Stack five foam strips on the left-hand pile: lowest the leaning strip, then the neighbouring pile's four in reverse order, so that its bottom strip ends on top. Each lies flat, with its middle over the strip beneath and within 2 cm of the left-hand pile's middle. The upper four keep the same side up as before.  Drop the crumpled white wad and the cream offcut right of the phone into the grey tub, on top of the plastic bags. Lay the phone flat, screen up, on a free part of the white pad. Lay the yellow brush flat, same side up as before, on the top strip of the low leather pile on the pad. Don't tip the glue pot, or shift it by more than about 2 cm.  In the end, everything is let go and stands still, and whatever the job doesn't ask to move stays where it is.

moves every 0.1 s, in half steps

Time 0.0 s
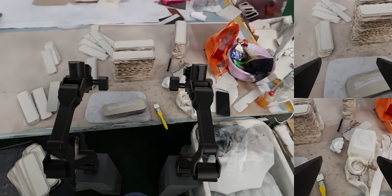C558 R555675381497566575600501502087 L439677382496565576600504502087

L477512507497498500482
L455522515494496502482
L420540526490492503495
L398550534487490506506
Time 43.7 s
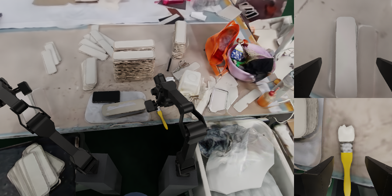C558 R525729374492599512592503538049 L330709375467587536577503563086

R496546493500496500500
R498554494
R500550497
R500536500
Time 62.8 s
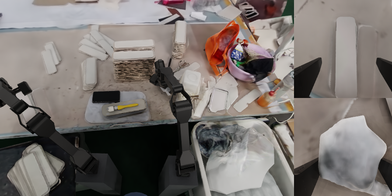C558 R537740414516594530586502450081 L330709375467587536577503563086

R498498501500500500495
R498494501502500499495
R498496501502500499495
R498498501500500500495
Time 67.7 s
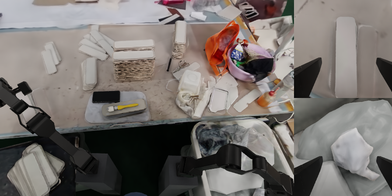C558 R647740258534594495466507406086 L330709375467587536577503563086

R500470506
R501440510500498500500
R500412537500490500500
R496400564500482500500
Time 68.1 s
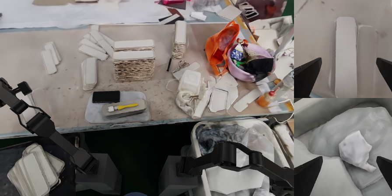C558 R647727263534594497470507405086 L330709375467587536577503563086

R494414605500470500500
R493434629500462500500
R495450646498458501500
R498456646500460500500
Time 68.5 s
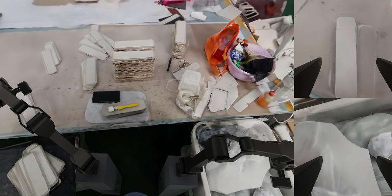C558 R647714289534594506497507400086 L330709375467587536577503563086

R503468649500462497484
R506478650500464494484
R510494651501466492495
R513502652504468489508
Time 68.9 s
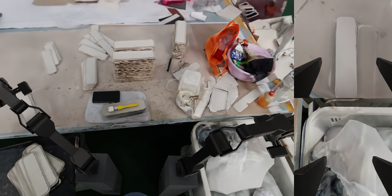C558 R649710320535592515523508403071 L330709375467587536577503563086

R517512650504470486500
R517516650504470486500
R519518649502470487500
R520516651502470487500
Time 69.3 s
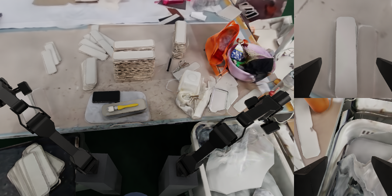C558 R653713351539589526543507410069 L330709375467587536577503563086

R519516649504472486500
R519518649504472486500
R517514632502474487500
R516512615501478489500
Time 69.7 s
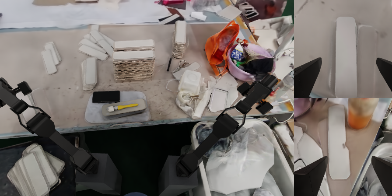C558 R657717380540584536560505420069 L330709375467587536577503563086

R512508576502486493500
R507506549502490496500
R504504520
R502502506
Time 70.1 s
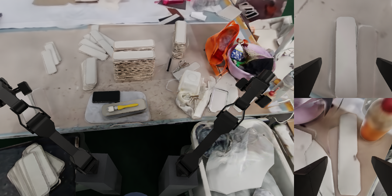C558 R659718388541583538565504424069 L330709375467587536577503563086

hold
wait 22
R511522507497500503500
R523544512
R535572520495500504500
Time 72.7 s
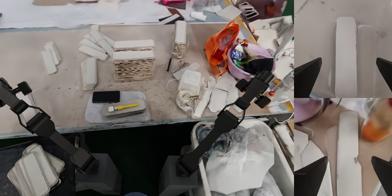C558 R662724390540584537565503424069 L330709375467587536577503563086

R542584528
R533564527
R523548518
R517528514
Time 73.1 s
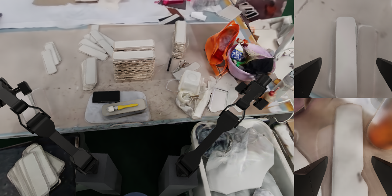C558 R667737394539585536565503424069 L330709375467587536577503563086

R513522510
R505512506
hold
hold
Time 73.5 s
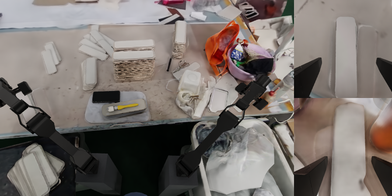C558 R669739395539585536565503424069 L330709375467587536577503563086

hold
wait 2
R499504498
R499510498496502498500
R498510501
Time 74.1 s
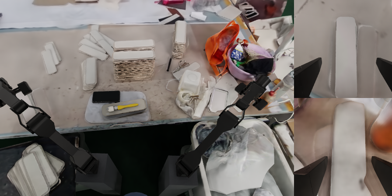C558 R668739395540585535564502424069 L330709375467587536577503563086

R500504503
R500502500500500500495
R500502500501500502495
R498502501500500500492
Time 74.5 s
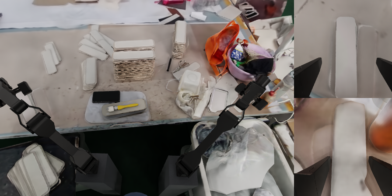C558 R669739395540585535564501423062 L330709375467587536577503563086

R498502501500498500492
R500504500500498500492
R500502500500500500492
R498502501498500501495
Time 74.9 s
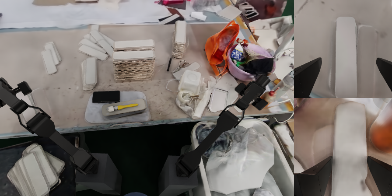C558 R669739395540585535564501423053 L330709375467587536577503563086

R498502501500500500492
R500502500500500500492
R500500500500500500495
R500500500500500500492
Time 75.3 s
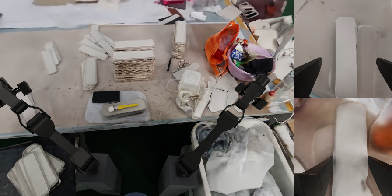C558 R669739395540585535564501424051 L330709375467587536577503563086

R500500500500500500495
R500500500500500500495
R500502500500500500506
hold
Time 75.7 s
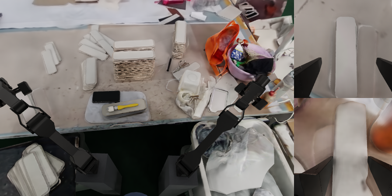C558 R669739395540585535564501424051 L330709375467587536577503563086

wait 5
R493476498
R485452494
R458418488
R438392479
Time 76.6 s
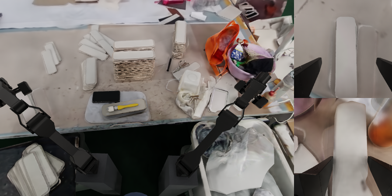C558 R663729394539585535565501424051 L330709375467587536577503563086

R419394469
R411404460
R429428434500508500500
R450444414501516502500
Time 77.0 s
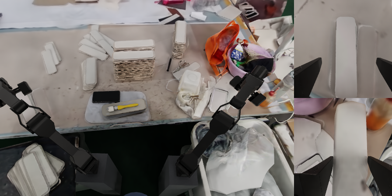C558 R647712384540585534563501422051 L330709375467587536577503563086

R482470382501528502500
R499484365500534500500
R509494356499536498500
R509496356500534497500
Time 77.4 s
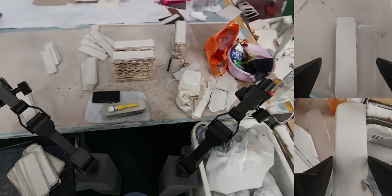C558 R645709357546586523544501410051 L330709375467587536577503563086

R511496358502534499500
R512496356500534500500
R511494355502534499500
R508494354502534499500
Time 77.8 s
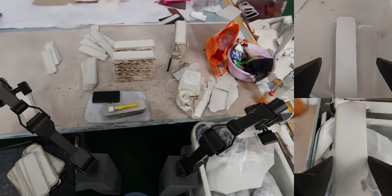C558 R647709327550586512521502402051 L330709375467587536577503563086

R509496356500534497500
R509498359499534498500
R506506356499536498500
R505510357500536497500
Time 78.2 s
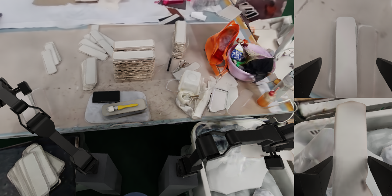C558 R647710298551586499496501400051 L330709375467587536577503563086

R503518358499516498500
R502524360499496498500
R499534362499484498500
R497540366499482498500
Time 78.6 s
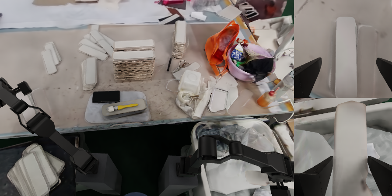C558 R647717270552586500497501400051 L330709375467587536577503563086

R494548369497482500500
R491552369497482500500
R493560380499484498500
R499568391497486497500
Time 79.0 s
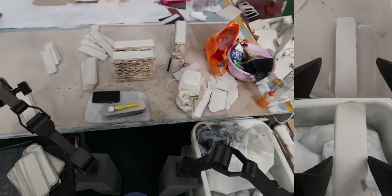C558 R646729245551586506509501400051 L330709375467587536577503563086

R501574418496492498500
R504576439
R503556466
R503534479
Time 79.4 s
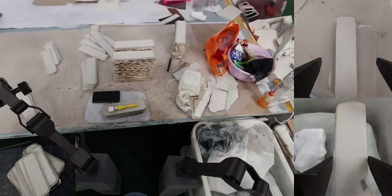C558 R646743235551586506511501401051 L330709375467587536577503563086

R504512489
R503502495
R502494496
R502494496
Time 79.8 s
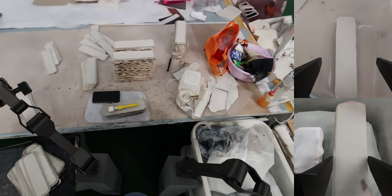C558 R646744235551586507512501401052 L330709375467587536577503563086

R502494496
hold
hold
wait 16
R500500500500500500516
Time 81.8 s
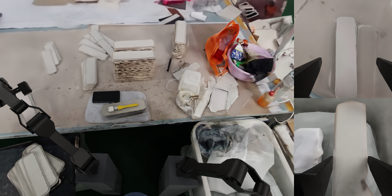C558 R646743234552585506512500401054 L330709375467587536577503563086

R501500502500500500516
R500500500500500500510
hold
R497478503
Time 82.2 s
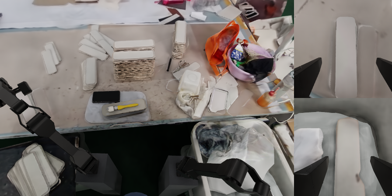C558 R646743235552585506512500401066 L330709375467587536577503563086

R495454504
R490422506500500500520
R485400507501500502520
R487402506501500502508
